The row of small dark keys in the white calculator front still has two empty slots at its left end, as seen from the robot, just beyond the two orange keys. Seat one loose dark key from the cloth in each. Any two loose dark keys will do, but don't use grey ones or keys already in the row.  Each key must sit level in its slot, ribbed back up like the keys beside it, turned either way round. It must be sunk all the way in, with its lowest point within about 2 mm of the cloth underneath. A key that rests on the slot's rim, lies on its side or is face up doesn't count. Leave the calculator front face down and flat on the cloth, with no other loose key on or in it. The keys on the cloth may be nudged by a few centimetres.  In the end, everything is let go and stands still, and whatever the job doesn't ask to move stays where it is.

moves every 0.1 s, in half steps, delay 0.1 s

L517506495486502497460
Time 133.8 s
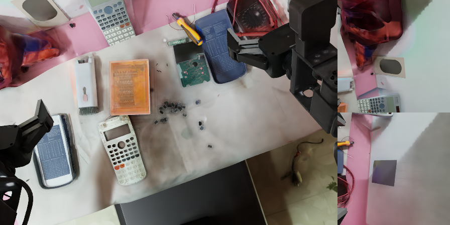C587 R537638300465555575590498544107e586635194 L431646262488561579599498517107e449636150

L532512490474502497460
L552504495478502498460
L552520481470500499460e405494552
L551518477470500497460e409490544
L563520469466502496460e411486541
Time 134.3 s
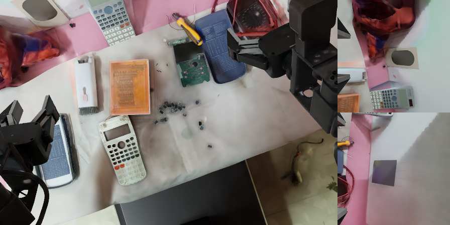C587 R537638300465555575590498544107e586635194 L441650261490572569599498515037e439636158

L572526464462502495476e414482537
L572532462462504497490e391466531
L575538465464504497500e342432540
L572534472472506499500
L561526477480508500500
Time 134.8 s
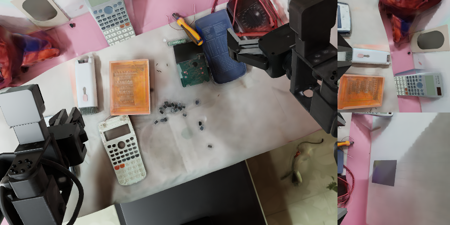C587 R537638300465555575590498544107e586635194 L458656254494588548599497516014e414626169

L559522478479508502500
L563522479478506500500e431410634
L555524479479504502500e458422629
L555526477477504504500e488438624
L558524480477506502500
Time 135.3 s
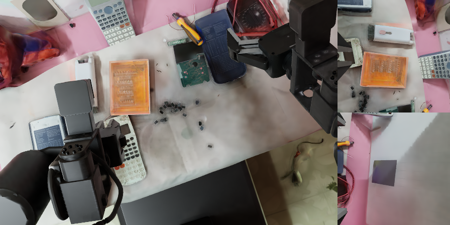C587 R537638300465555575590498544107e586635194 L474661248497595530599498514014e399609195

L553520487484506501500
L547518488484504501500
L541516487484502499500e528486560
L532512494488502500500
L526510492490502500500
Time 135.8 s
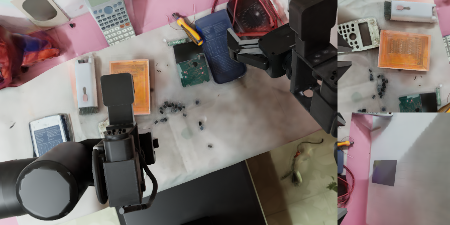C587 R537638300465555575590498544107e586635194 L486665245499599515599500511014e404604213

L521508494492500501500
L519508495490500500500e514476537
L515506497490500498500e511466543
L508502501492502501500
L509504497492502501500
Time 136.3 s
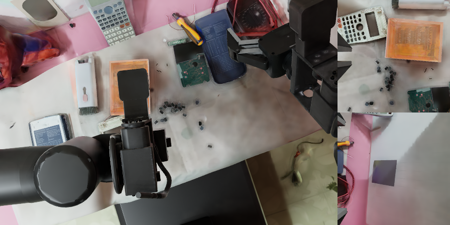C587 R537638300465555575590498544107e586635194 L490667243500600506599500511014e408600221

L510504500492500501500
L513504498490500498500e512468535
L508502501e510456536
L495500505
hold
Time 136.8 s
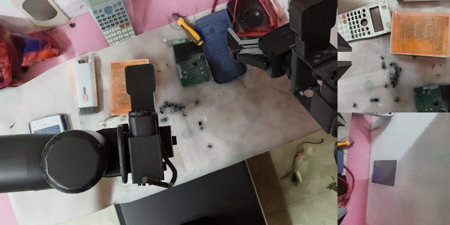C587 R537638300465555575590498544107e586635194 L492668243501600500599499510014e410596226

hold
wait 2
L509506504
L515512507
L530524514e536490535
L543532518e551490546
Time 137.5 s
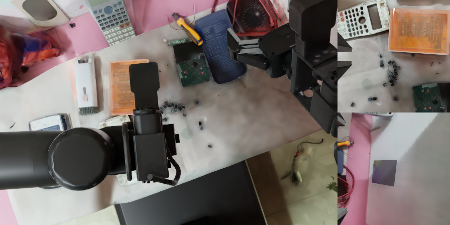C587 R537638300465555575590498544107e586635194 L497670243502600500599498511014e414596229

L546534525
L550536525
L543530518
L542530516
L543534518e553510520
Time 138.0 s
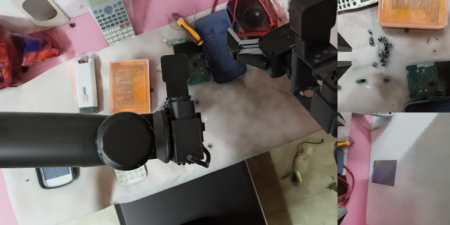C587 R537638300465555575590498544107e586635194 L508678250501600501599499510014e426598237

L540532515e550508517
L520518512
L517518507
L517522505
L517520505
